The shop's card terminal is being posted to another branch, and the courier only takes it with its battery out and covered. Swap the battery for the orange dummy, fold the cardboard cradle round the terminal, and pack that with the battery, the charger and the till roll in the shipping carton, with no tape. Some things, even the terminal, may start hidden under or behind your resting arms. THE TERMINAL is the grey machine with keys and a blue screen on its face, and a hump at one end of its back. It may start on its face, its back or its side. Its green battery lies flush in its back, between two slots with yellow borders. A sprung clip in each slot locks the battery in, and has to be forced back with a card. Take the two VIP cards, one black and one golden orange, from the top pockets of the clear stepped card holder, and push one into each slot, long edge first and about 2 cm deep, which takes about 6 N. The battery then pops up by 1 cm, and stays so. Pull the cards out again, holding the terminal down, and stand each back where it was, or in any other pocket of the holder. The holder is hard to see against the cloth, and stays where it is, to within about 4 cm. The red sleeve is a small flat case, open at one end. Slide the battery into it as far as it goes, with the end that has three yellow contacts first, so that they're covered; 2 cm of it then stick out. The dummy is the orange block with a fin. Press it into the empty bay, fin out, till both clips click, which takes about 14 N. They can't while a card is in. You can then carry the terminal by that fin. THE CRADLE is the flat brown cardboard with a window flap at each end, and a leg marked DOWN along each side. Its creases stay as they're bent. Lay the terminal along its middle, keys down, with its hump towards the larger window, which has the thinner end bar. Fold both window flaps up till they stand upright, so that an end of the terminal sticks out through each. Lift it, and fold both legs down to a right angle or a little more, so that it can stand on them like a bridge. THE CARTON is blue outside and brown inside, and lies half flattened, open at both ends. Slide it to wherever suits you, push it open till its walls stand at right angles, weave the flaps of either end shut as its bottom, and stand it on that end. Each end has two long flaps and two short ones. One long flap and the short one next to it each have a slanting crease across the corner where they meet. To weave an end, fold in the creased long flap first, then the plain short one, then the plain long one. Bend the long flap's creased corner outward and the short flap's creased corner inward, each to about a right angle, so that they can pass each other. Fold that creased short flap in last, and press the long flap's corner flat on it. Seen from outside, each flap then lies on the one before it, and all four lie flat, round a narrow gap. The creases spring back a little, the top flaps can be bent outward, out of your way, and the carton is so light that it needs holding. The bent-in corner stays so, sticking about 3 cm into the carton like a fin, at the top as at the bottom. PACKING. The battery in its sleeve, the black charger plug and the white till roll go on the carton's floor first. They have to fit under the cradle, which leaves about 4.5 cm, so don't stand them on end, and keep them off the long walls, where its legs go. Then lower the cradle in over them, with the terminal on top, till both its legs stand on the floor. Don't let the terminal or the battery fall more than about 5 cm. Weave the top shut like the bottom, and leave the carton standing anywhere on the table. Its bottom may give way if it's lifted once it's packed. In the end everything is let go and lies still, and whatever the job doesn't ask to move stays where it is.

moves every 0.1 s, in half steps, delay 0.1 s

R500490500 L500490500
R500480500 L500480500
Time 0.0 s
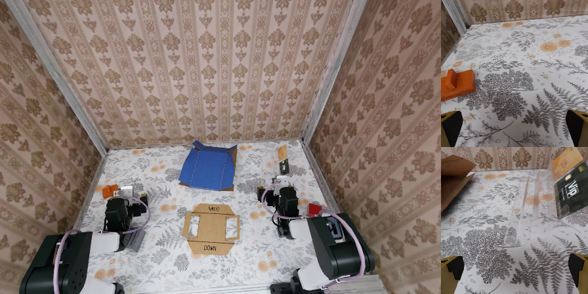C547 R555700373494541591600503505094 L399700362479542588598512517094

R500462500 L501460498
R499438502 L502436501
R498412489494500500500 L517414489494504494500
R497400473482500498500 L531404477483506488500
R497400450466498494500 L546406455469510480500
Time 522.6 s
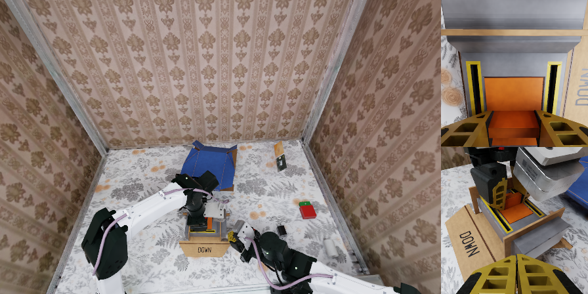C547 R504689315426539554558497581000 L480694330513599496503496400036

R486468521520588535500 L516496521515464493490
R484440528524578547500 L517494523513468492490
R480414533523568559500 L519494524515472493490
R475412527519554560500 L519494524515474493490
R478430515514542552500 L518494521515478493490
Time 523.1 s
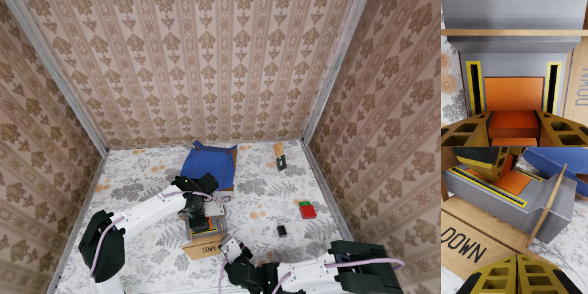C547 R500700313450541577579485559000 L480694330512599500523497403036

R483440511511536546500 L518494521513482492490
R487446508511530542500 L517494523513484492490
R487450506509526539500 L518494521515484493490
R487452506510522538500 L518494521515482493490
R485454505509522535500 L518494521515480493490
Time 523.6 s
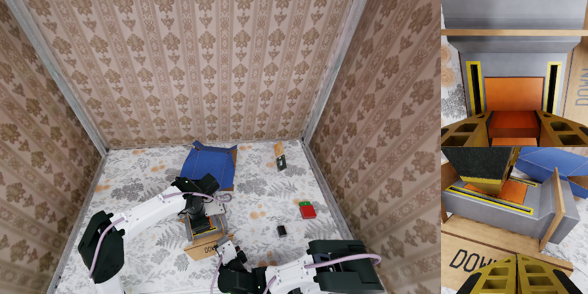C547 R497700313457536583586488550000 L480694330511599501532497405036

R485456505509520535500 L518494521515480493490
R487452506509518535500 L517494523515482493490
R494452506509516533500 L517494523515482493490
R495448507509516533500 L517494523515486493490
R495448507509514533500 L517494523515490493490
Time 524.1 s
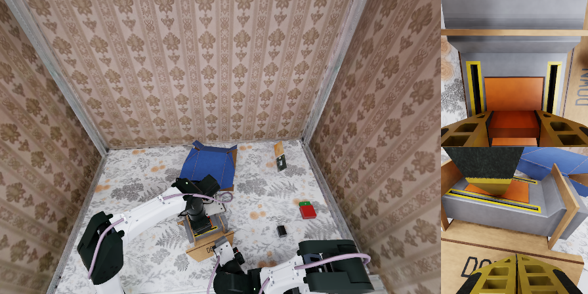C547 R495700313458535584587489548000 L480694329510599502541498409036

R495450507508514531500 L519494524515494493490
R496450505508514531500 L520494522515496493490
R496452505508514531500 L519494524515498493490
R496452505509514529500 L519494524515498493490
R498452506509514529500 L519494524515498493490
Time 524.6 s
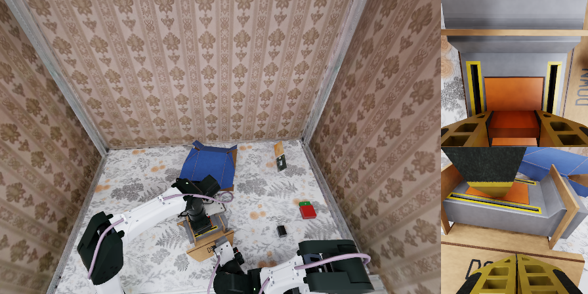C547 R495700313458534584588491547000 L480694329510599502543498410036

R498452506509514529500 L519494524515498493490
R498452506509514529500 L519494524515498493490
R498452506509514529500 L519494524516498491490
R498452506509514529500 L518494521513498492490
R497454508507512528500 L513496517511498493490
R497460508506512524500 L512496515508498494490
R498468506504508518500 L511496512508498494490
